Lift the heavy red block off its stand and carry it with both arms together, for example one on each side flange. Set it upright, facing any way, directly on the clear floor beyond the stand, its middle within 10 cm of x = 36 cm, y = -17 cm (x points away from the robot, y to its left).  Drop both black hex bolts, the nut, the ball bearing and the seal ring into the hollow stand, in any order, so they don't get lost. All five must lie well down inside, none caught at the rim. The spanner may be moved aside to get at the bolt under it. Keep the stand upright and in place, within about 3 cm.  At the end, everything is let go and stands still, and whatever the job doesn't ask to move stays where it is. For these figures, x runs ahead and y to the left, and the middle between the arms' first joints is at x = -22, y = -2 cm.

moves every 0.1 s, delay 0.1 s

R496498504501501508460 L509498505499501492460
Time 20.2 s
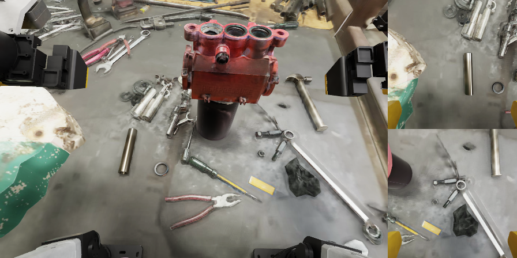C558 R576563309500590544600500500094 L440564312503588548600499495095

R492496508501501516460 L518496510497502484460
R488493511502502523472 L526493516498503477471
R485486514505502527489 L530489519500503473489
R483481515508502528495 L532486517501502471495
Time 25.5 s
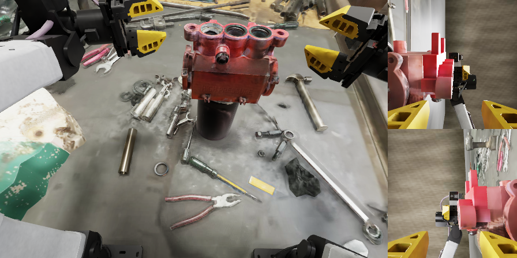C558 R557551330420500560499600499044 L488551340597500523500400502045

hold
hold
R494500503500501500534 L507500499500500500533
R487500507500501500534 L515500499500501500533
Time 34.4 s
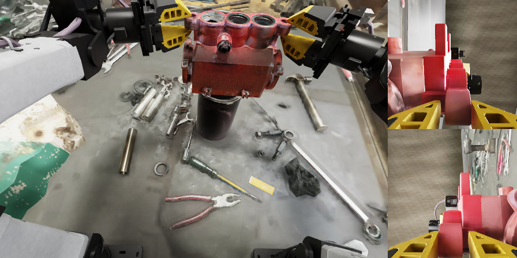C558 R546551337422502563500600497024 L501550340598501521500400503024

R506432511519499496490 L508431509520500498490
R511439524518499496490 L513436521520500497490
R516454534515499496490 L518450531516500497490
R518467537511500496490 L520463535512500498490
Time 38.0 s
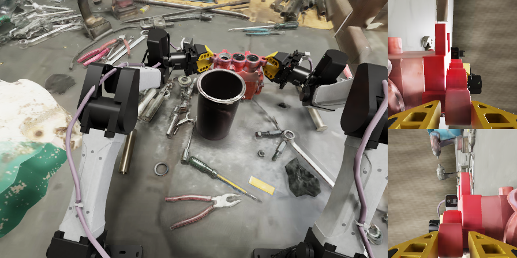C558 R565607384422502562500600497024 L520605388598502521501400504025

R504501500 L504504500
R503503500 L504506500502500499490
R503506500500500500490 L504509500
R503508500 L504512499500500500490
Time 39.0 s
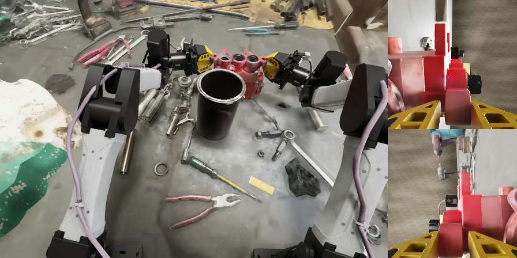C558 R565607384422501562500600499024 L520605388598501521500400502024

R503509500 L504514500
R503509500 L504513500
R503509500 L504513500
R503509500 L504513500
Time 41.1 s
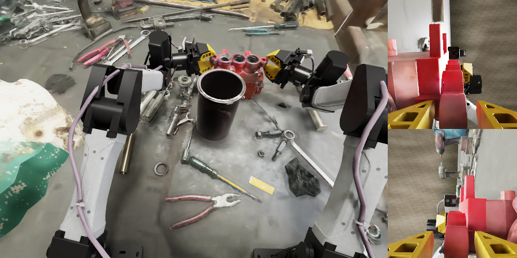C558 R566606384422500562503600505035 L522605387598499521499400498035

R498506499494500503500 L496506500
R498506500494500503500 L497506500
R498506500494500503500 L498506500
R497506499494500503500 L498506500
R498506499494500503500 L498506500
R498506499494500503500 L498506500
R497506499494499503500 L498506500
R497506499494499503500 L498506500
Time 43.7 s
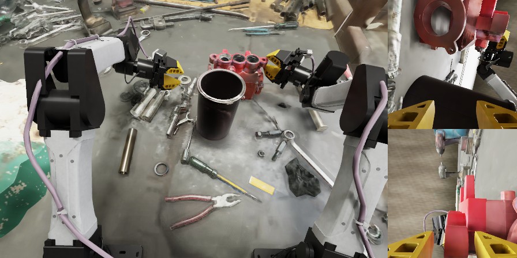C558 R566606384422499562503600505035 L493611368594533509532406511035

R498506500494500503500 L472480477522509519500
R498506499494500503500 L477483481519507516500
R497506499494499503500 L479486479518507518525
R497506499494499503500 L481492467513507520525
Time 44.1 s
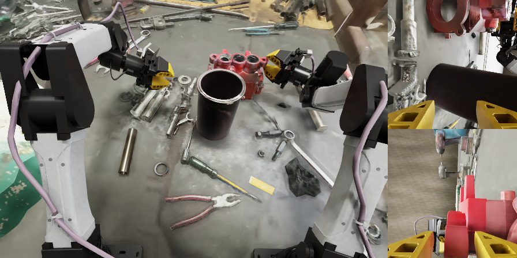C558 R566606384422499562503600505035 L485607362588547508548412493042

R497506499494500503500 L486497470508506516512
R508506495494500503500 L489501467507506517500
R518506491494500503500 L491506461506506519500
R519507490494500503500 L494505465505505516500
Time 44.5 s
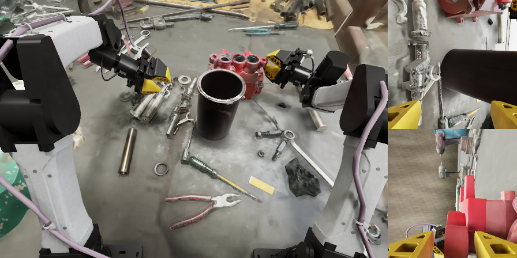C558 R566606384422499562504600505035 L481607353579561507561423484060

R519507487494500503500 L496503465506505517500
R511507484493498503500 L500505460506506519500
R504507484493496504500 L501506462504505517500
R500509481487499501500 L499506462505505518500
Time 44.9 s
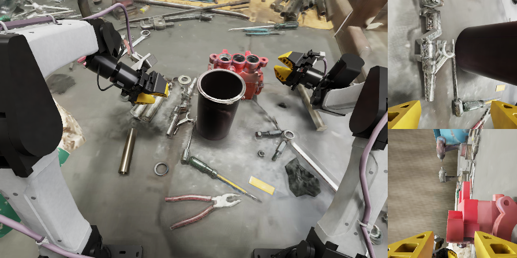C558 R576606382423499564504600506035 L480609342567574507573435477060

R497510478481502499500 L497508460505505519500
R494502479487503496500 L497508463503504517500
R495490481494505490500 L497508462504505518500
R495493480490506489500 L496510460504504519500
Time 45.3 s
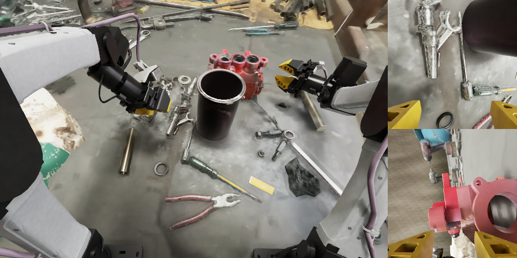C558 R576610377425513565505599486035 L480611330553585507582452469060

R495499482490506491500 L496510463502503517500
R495502482490506490500 L495509463503503518500
R493507479485507491500 L494511461504502520500
R492507479486507493500 L494511464503502518500
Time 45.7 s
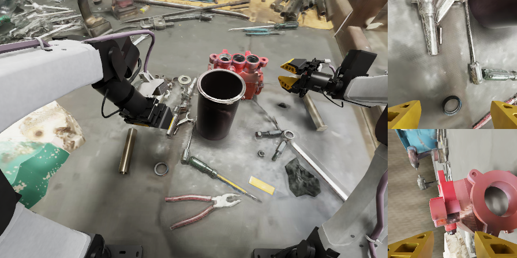C558 R577610373430526567512596475035 L480613319539592507586466462060

R491504480486507492500 L493510464504501518500
R490506477483507493500 L492512461504501520500
R489507478484506494500 L492511465503501518500
R487507477483507493500 L492516471503500517500
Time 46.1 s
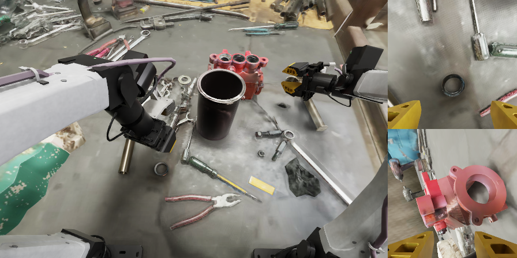C558 R578610368439541568518591462035 L480615307523597509588483456060

R484509473479508492500 L490523472503499517500
R484510471477509492500 L490535477501498513500
R486509471478509491500 L489541485499497509500
R489509476483507493500 L489534490498496506500
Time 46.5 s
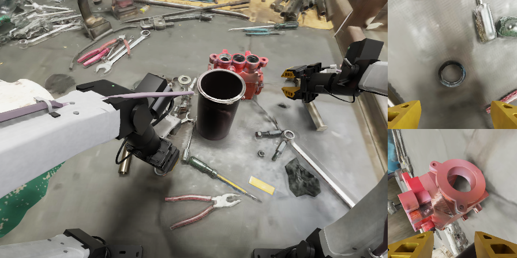C558 R577611362448558563523580445035 L480622300512599512588495453060

R490509475482508493500 L493521493498497505500
R489509472479510492500 L496508497500498503500
R488507470477511491500 L498505498
R489503472478512490500 L498505497
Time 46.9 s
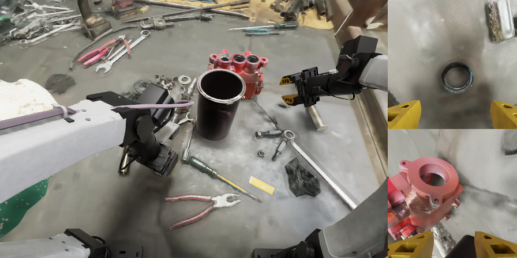C558 R575614355457573553526566430035 L479627300509599512589498454060

R492500474479513489500 L498505497
R494499474479514488500 L498505497
R495499473479515488500 L498505497
R496499473479515488500 L497505496
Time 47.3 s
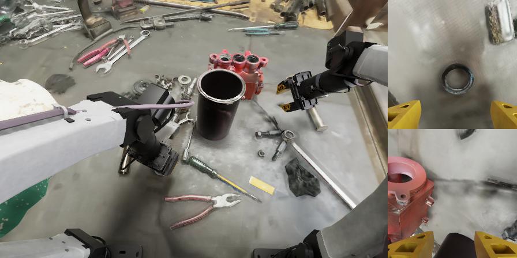C558 R573616348470588537526545415035 L479627300509599513589498455060

R496499472479515487500 L496505495
R496500472479515487500 L497504496
R496504472478515487500 L498503497
R497508471477515487500 L498502497
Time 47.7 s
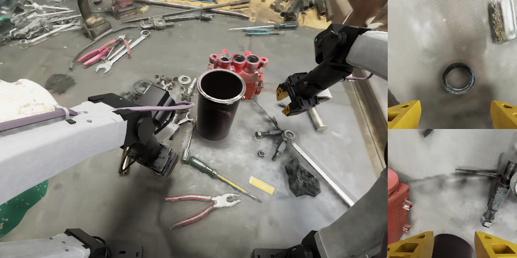C558 R572614340484596521522524406035 L478627300508599513589499455060

R497518474479514488500 L499502497
R497527476481513489500 L499502497
R497531479485510492500 L499502497
R497530481488508495500 L498502497
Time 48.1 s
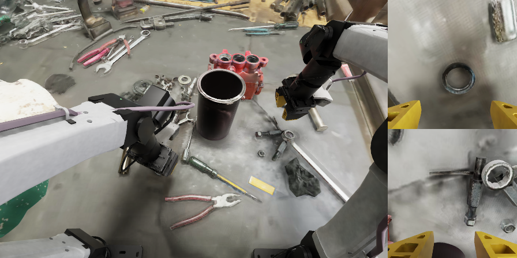C558 R572617336495600507515508401035 L478627300507599513589499455060

R497529481490506496500 L498502497
R495531478489505498500 L499502498
R494530477488504498500 L499501498
R494528478489504498500 L499501498
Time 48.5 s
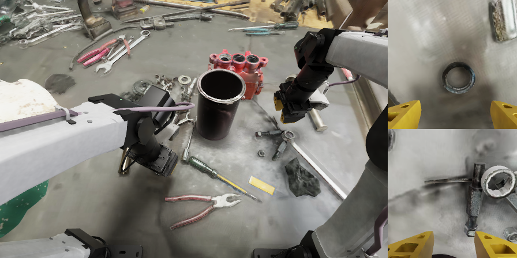C558 R572621336497600505513506401035 L478627300507599513589499455060

R494526479490504498500 L499502498
R493522478490504499500 L499501498
R493517480491504499500 L499501498
R493513483492504499500 L499501498
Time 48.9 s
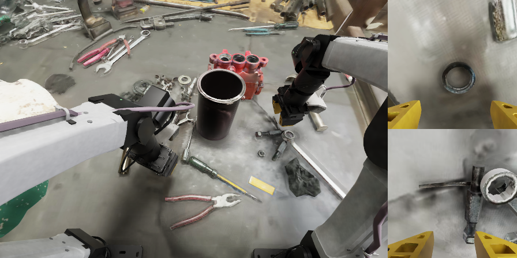C558 R572624336498600504512505401035 L478627300507599513589499455060

R493512483493503499500 L499501498
R493512483493503499500 L499501498
R493512483492503499500
R493512482492503499500
R493512482492503499500
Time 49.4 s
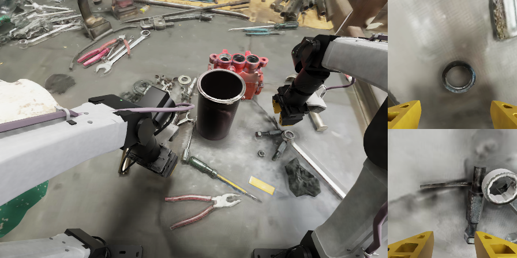C558 R572624336498600505512505401035 L478628299507599512589499455060

R493512482492503499500
R493512482492503499500
R493512482492503499500
R495511483493503499500
R497508488495503499500
R499504493496502499500
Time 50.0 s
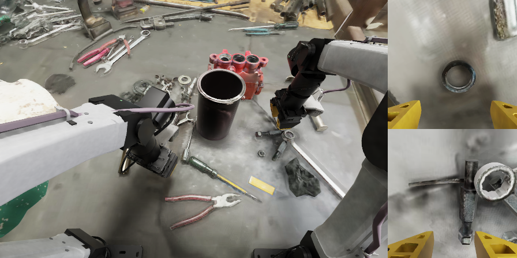C558 R571626334498600502511502401035 L478628299507599512589499455060

R500503495497501499500
R499503496
R500502497
R499502497
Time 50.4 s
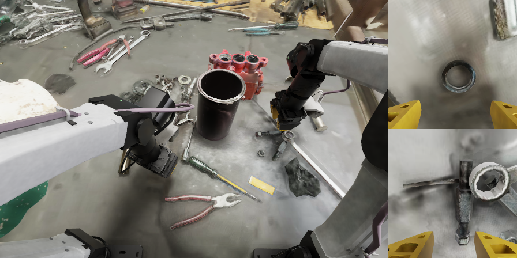C558 R571626333499600500510500400035 L478628299507599512589499455060

R499502497
R499502497
R499502497
R499502497
R500502497
R500502497
R500502498
R500502498
R500502498
R500502498
R500502498
R500502498
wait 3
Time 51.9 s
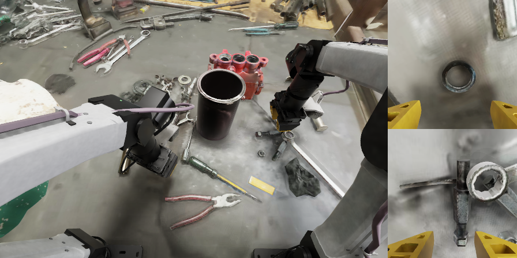C558 R571627332499600499509499400035 L478628299507599512589499455060

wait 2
R498509498 L501510501
R497516496 L502518501
R497515496 L502517500
R498513499 L501519498
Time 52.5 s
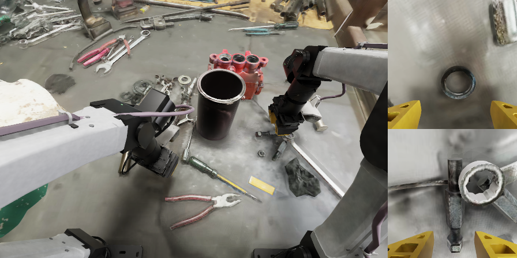C558 R570631330499600496510496401035 L479630300508599514589499455060

R498512501 L501519499
R498511501 L501519499
R498510501 L500517498
R499509503 L500515499
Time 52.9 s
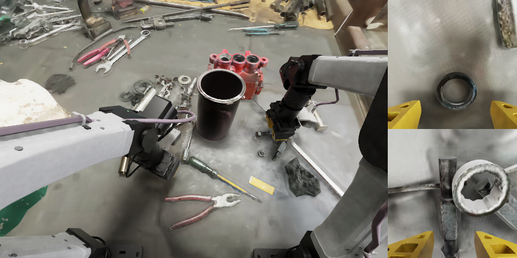C558 R570634329499600496510497401035 L479634300508599514589499455060

R500508504 L499514499
R500508504 L499514500
R500508504 L499515499
R500507504 L499514499
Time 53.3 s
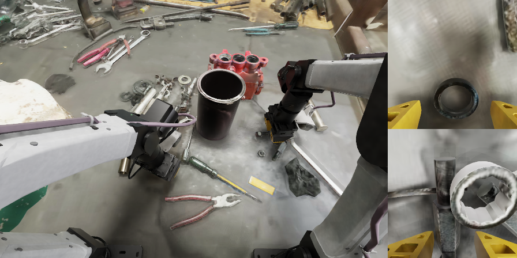C558 R569638328499600496510497401035 L480637300508599514589499455060

R500504503 L499511498
R500501504 L499508499
R500499505 L499506499
R500499505 L499506499
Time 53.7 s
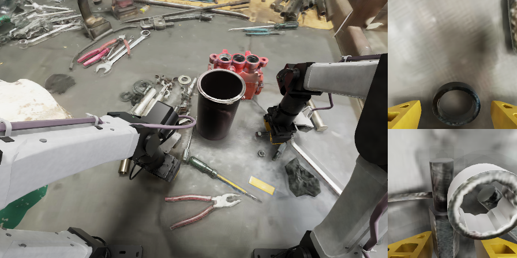C558 R569639328499600496509496401035 L480639300508599514589499455060

R500499505 L499506499
R500499505 L499506499
R500499505 L499506499
R500499505 L499504500
R500499504 L500502500
R500499503
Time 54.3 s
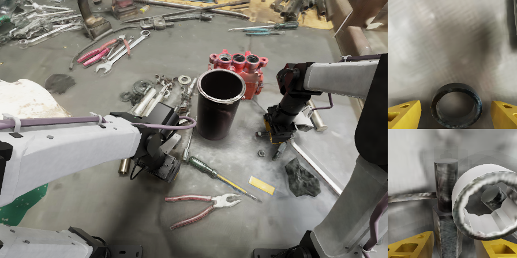C558 R569639329499600497509497400035 L479640300507599512589499455060

R500499502
R500499502
R500499502
R500499502
R500499502
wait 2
R500499501501501500465 L501500501501500500471
R500499501501501500465 L501500501501500500471
R500499499500501500480 L500500500500500500487
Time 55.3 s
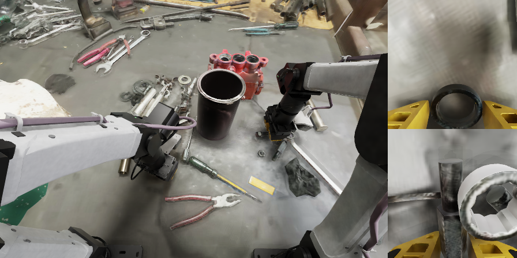C558 R569639330499600498509498400021 L479640300507599513589499455042

R500499499500500500480 L499500499500500500492
R500499499500500500480 L499500500500500500492
L499500500500500500491
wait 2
R500497503 L499487499
R500494507 L499474498
R499484510 L500457505
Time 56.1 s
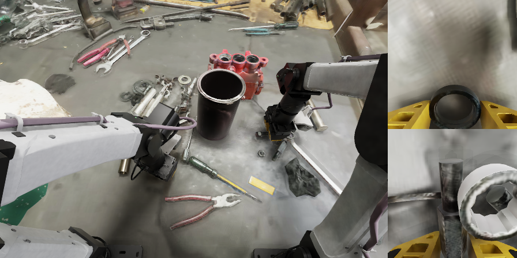C558 R569639330499600498509498400021 L478640298505599510589500455040

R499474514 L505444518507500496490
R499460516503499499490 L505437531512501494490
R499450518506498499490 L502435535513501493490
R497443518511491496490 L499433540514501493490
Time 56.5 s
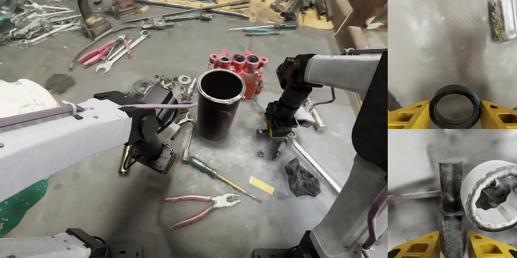C558 R569634330499600494510494401021 L479625301506599512590500456040

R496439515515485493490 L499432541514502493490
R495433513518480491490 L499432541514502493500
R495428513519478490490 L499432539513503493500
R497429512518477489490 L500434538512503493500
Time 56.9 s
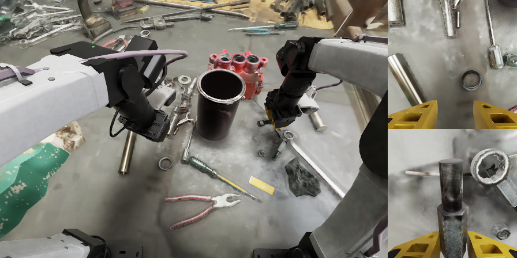C558 R566619332506600504525503403021 L478602316512595527590501457030

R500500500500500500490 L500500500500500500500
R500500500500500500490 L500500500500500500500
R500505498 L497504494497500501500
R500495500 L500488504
